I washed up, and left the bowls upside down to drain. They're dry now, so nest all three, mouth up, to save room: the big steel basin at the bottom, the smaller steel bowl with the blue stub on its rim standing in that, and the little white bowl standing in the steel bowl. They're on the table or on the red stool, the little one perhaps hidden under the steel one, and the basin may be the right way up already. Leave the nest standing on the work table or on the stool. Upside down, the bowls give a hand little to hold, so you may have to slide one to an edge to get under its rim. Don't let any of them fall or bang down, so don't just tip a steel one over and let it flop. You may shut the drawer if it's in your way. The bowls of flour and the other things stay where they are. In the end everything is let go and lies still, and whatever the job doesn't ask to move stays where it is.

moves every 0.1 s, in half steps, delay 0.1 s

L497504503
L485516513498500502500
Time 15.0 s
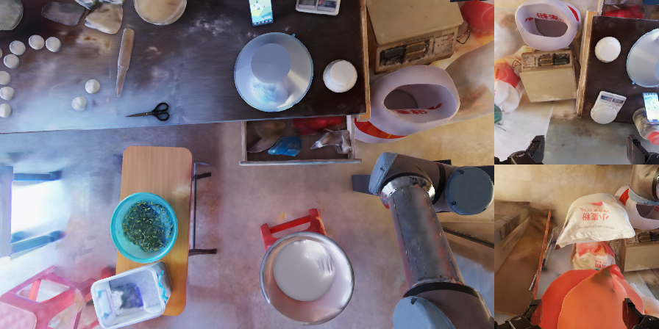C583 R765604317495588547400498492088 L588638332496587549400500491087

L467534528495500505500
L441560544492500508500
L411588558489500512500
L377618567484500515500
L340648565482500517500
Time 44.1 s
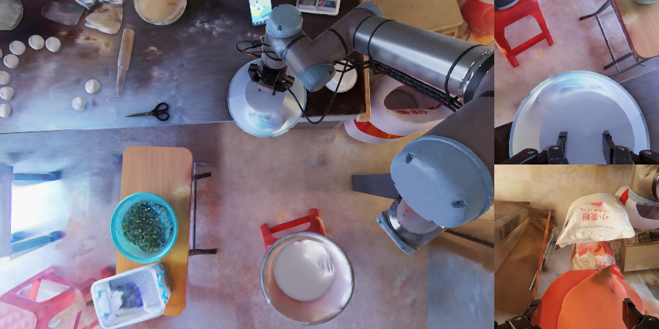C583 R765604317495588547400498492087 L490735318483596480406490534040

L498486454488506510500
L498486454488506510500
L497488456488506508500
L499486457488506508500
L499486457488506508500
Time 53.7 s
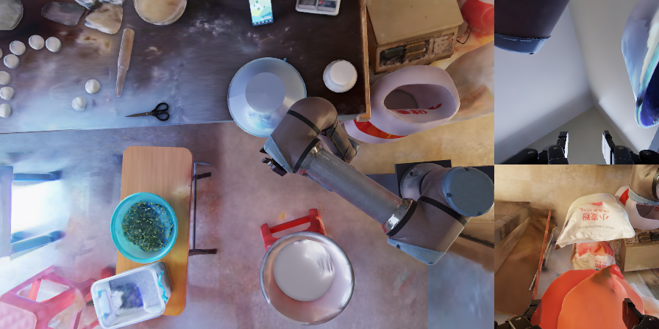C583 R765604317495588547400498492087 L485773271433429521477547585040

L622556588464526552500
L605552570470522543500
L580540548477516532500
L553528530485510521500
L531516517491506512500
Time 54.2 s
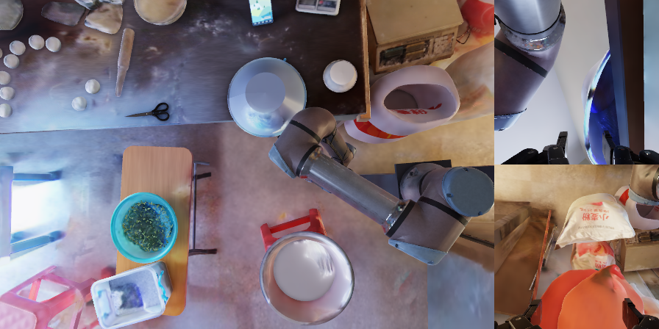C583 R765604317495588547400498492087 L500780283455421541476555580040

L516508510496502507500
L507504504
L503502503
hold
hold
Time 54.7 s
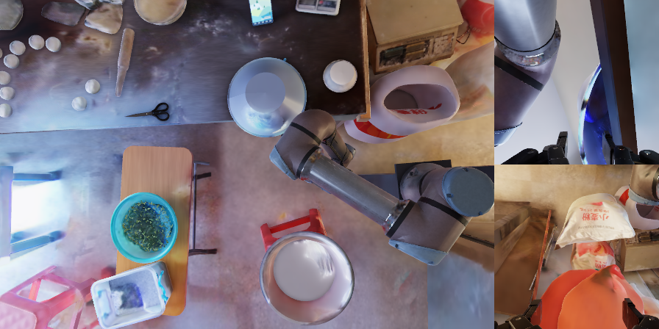C583 R765604317495588547400498492087 L504782285461420545474557578040

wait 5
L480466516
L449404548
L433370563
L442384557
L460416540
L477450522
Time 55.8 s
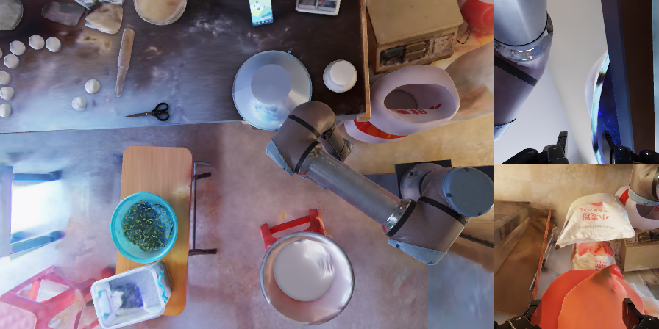C583 R765604317495588547400498492087 L499772291461420545474557578040

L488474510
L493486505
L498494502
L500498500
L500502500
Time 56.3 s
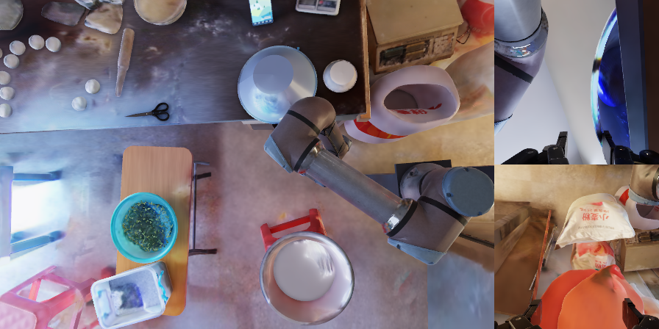C583 R765604317495588547400498492087 L496765294461420545474557578041

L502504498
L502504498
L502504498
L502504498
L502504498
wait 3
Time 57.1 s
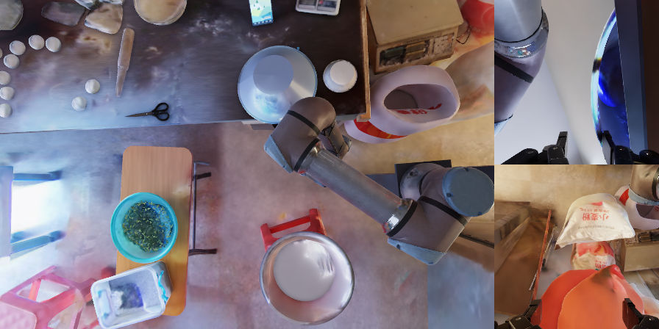C583 R765604317495588547400498492087 L496766294461420545474556578041

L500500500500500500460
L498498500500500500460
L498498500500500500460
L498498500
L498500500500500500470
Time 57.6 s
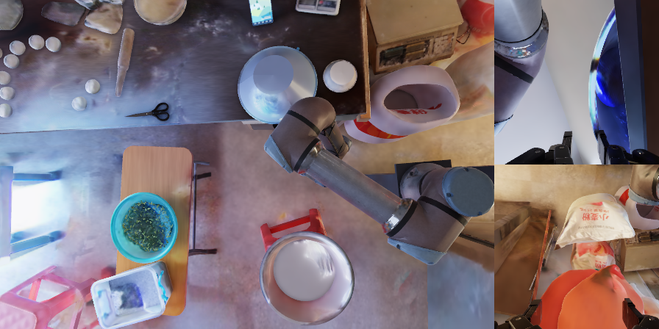C583 R765604317495588547400498492087 L496766293461420545474557578023

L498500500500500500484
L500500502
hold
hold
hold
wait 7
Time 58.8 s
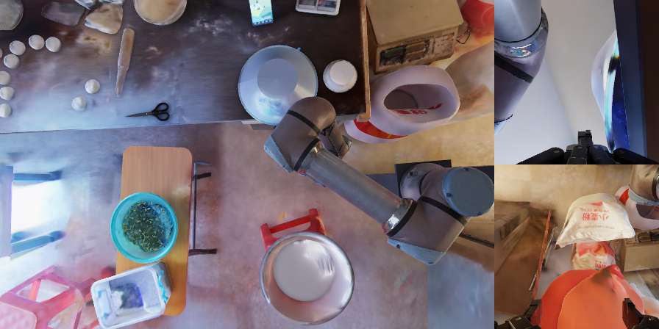C583 R765604317495588547400498492087 L496766294461420545474557578000

hold
L496500499494500499500
L492502500479498495500
L486506497459496489500
L487512487438496482500
L498522473424498475500
L518528457419502468500
L541532443422506463500
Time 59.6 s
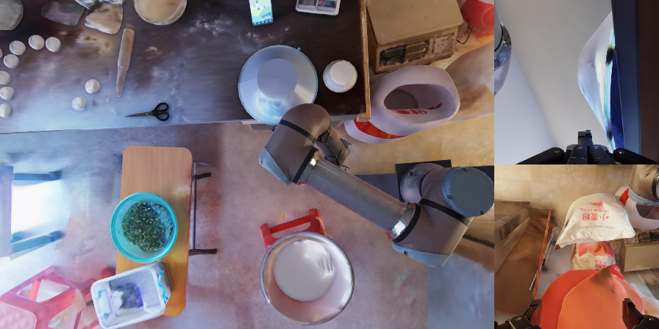C583 R765604317495588547400498492087 L494767293455435561477575563000

L559528437432508463500
L559522445450508468500
L548514459468506479500
L532508474483504486500
L518504485492502492500
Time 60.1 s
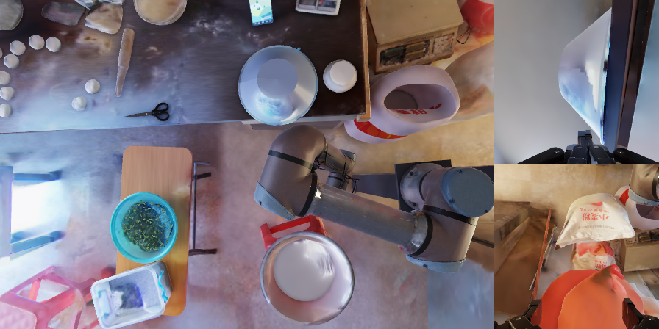C583 R765604317495588547400498492087 L501771285449466579493593536001

L510502494495502497500
L505500497
hold
hold
hold
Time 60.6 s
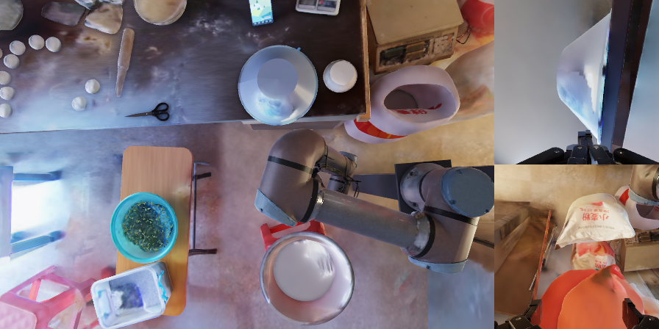C583 R765604317495588547400498492087 L502771284449469581495594533001

hold
hold
hold
L497500512502500500526
L495500523502500500526
L495502532500500500526
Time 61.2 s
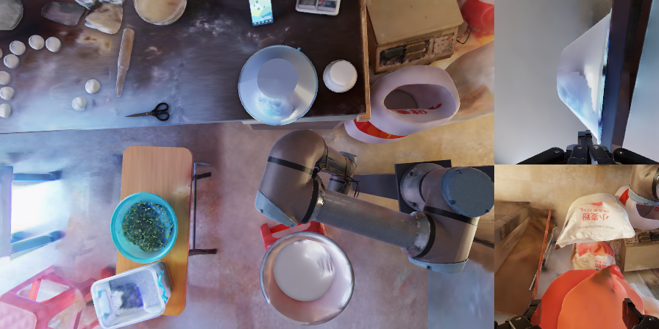C583 R765604317495588547400498492087 L502771284449470581495594533001

L494502536500500500526
L496504536500500498516
L494502536
L496500530
L496500528
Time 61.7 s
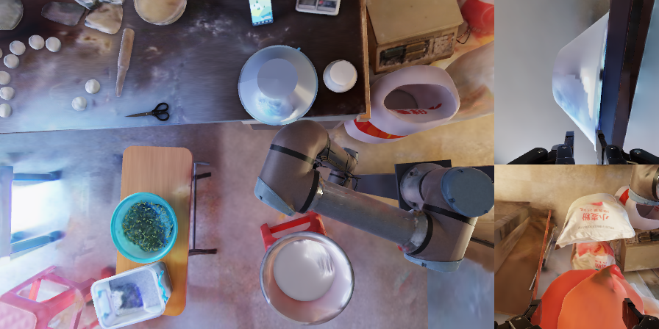C583 R765604317495588547400498492087 L502771289449469581496594533026

L496500526
L495500523
L495500523
L495500521
L496502520
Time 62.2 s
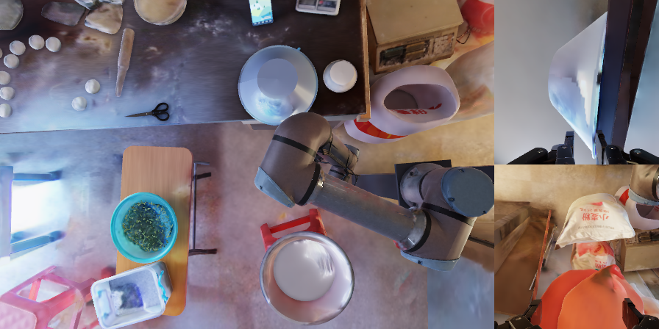C583 R765604317495588547400498492087 L501771293449469581496594533026

L496502518
L499500516
L499500514
L499500514
L497500512
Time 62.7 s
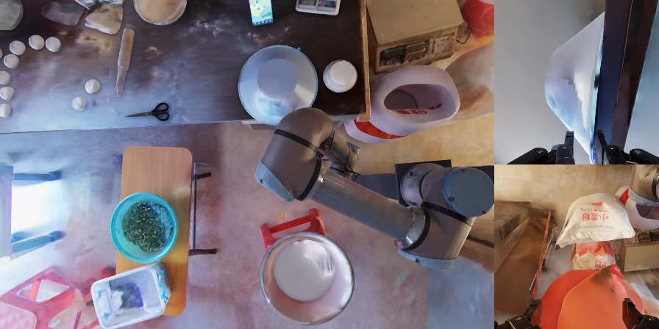C583 R765604317495588547400498492087 L501771295449469581496594533026

L497500512
L498500510
L498500510
L498500510
L498500510
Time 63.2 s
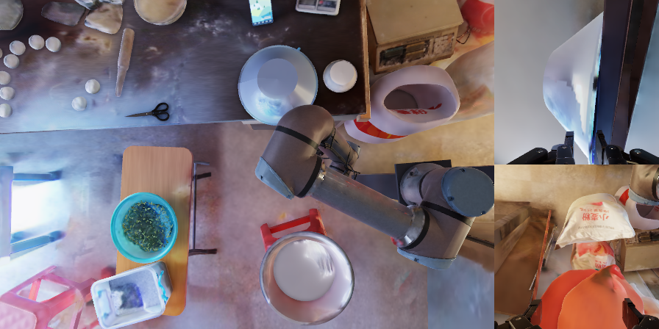C583 R765604317495588547400498492087 L501771297449469581496594533026

L498500510
L498500510
L498500510
L498500510
L498500508
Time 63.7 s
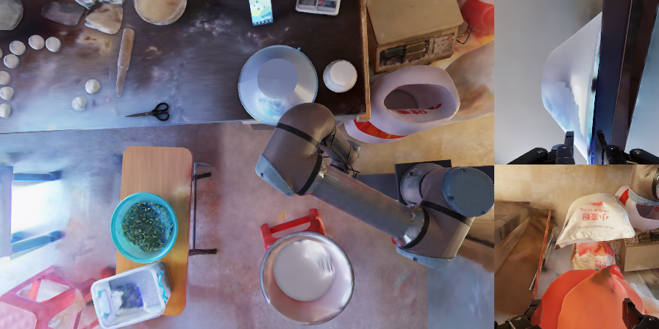C583 R765604317495588547400498492087 L500771298449469581496594533026

L499500506
L499500506
hold
hold
hold
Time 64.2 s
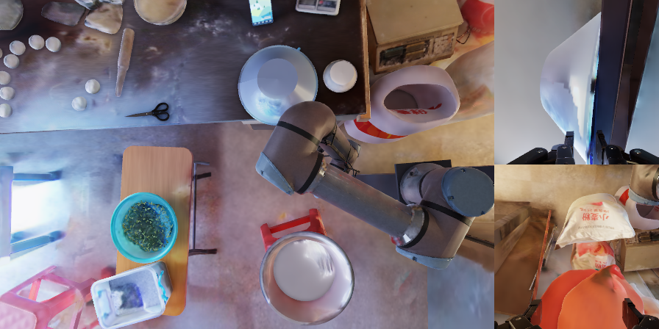C583 R765604317495588547400498492087 L500771299449469581496594533026

hold
hold
hold
L500500498500500500474
L500500498500500500474
L500500498500500500474
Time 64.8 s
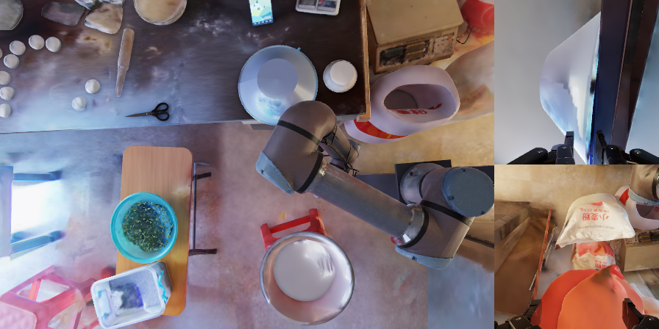C583 R765604317495588547400498492087 L500771299449469581496594533026

hold
L500500498500500500484
L500500498500500500492
L500500500500500500492
L500500500500500500492
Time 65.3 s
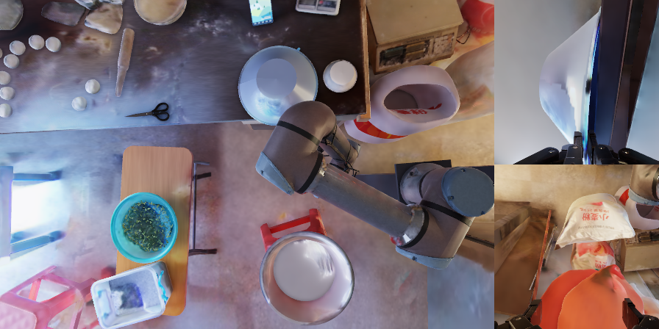C583 R765604317495588547400498492087 L500771299449469581496594533009

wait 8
L498500491
L494502482
L491502476
L489502473
L489504473
L489504473
L491502476
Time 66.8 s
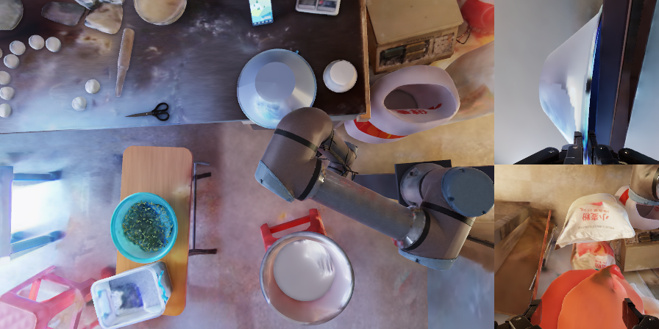C583 R765604317495588547400498492087 L499772296449469581496594533009

L491502477
L492502480
L492502482
L493502484
L493502484
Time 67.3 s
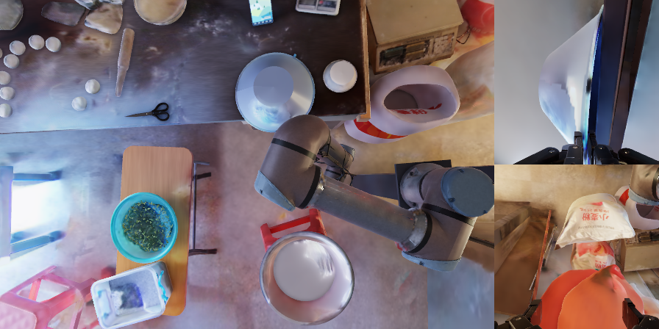C583 R765604317495588547400498492087 L498772292449469581496594533008

L495502487
L495502487
L494502489
L494500489
L496500491500498502492
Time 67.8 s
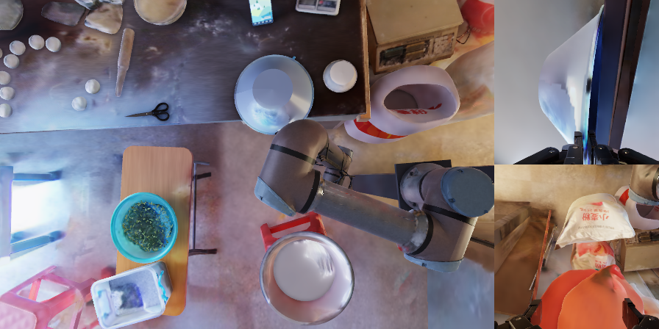C583 R765604317495588547400498492087 L497772290449469581496594533008

L496500491
L496500491
L496500491
L496502491
L498502491
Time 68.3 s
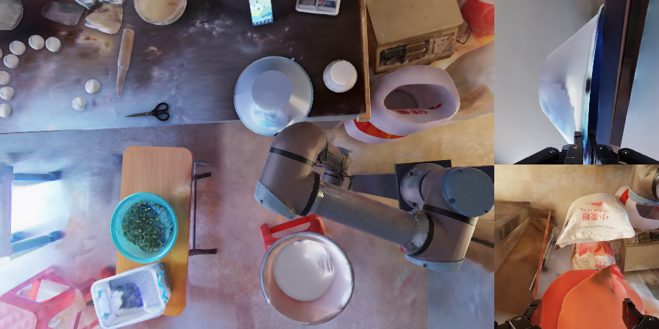C583 R765604317495588547400498492087 L497772289449469580495594533008

L498502491
L498502491
L498502491
L498502491
L497502493
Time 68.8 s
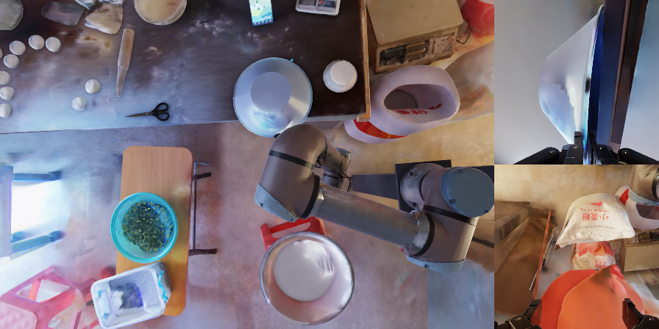C583 R765604317495588547400498492087 L496772288449469580495594533008

L499502496
hold
hold
hold
L503498505513500505534
L506494510526498510534
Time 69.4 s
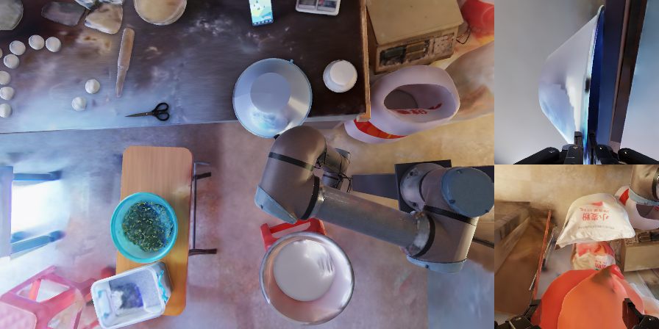C583 R765604317495588547400498492087 L496772287449469580495594533008

L506494510525498509534
L510490512532498513535
L513490513534498514527
L512492511532498513512
L513488513538498514500
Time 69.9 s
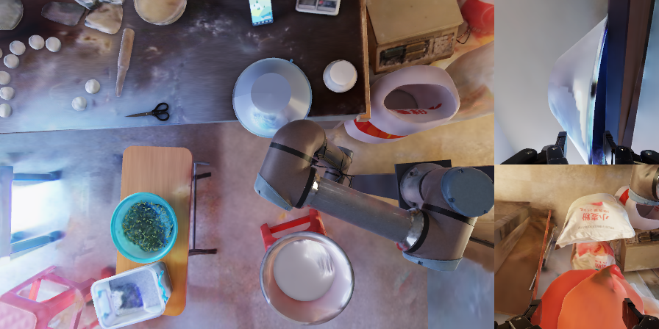C583 R765604317495588547400498492087 L497771289450455574489588546042

L515486514544498516500
L517482516547498518500
L519480516551498519500
L519478518553498520500
L521478517555496520500
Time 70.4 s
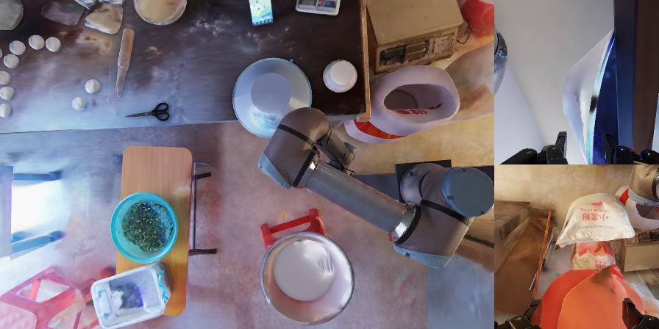C583 R765604317495588547400498492087 L499769291454435561480574564042

L515484514542498515500
L512490509528498510500
L507496506517500506500
L503498503507500504500
hold
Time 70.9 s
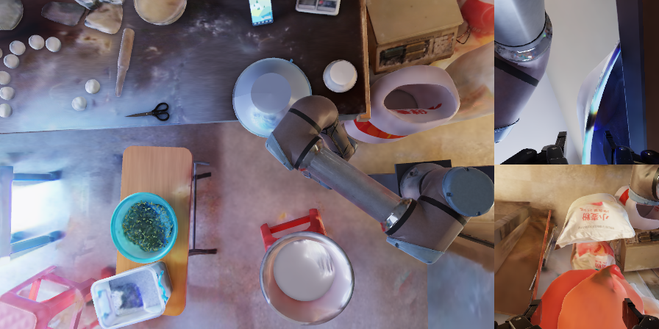C583 R765604317495588547400498492087 L501766293459421546474558577042

hold
hold
hold
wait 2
L500500500500500500460
L500500500500500500460
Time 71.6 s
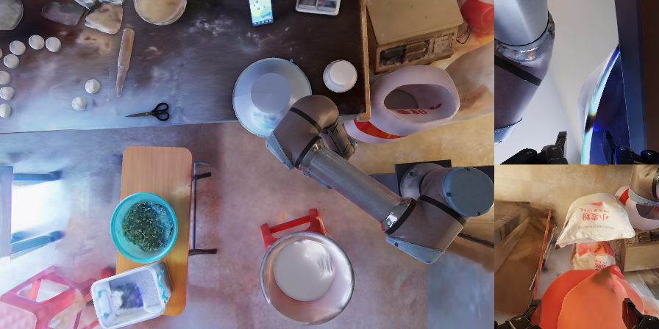C583 R765604317495588547400498492087 L501766293460420545474557578042

L500500500500500500460
hold
L500500500500500500468
L500500500500500500483
L500502500500500500495
